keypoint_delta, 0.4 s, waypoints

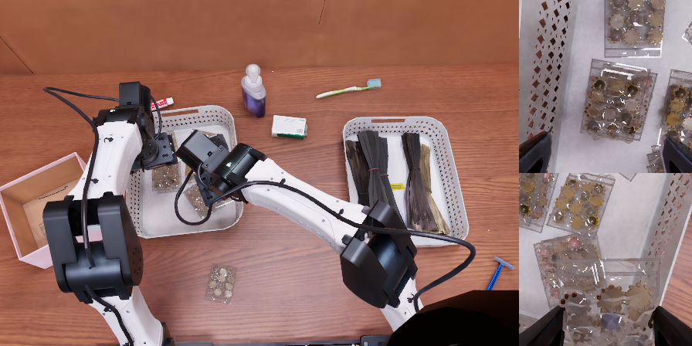R -83 775 338, -17 92 35, 92 2 40, 52. L -243 798 401, -7 98 19, 96 1 28, 68. Camera 896, 0 91 42, 100 0 0

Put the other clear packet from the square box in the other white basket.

R494500509536500517461498485 L487478495479501508501500479
